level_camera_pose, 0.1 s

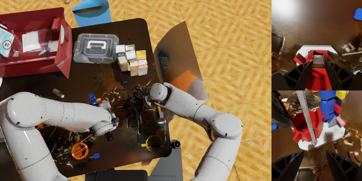R -68 1097 331, -71 69 -12, -6 10 99, 43. L -168 1100 249, -5 99 13, -89 2 -46, 34. Camera 1194, -1 92 38, 100 1 0
R483774333429569488494510599043 L458775312495599513411502454034

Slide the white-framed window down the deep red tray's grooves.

L458776312495599513411502454029
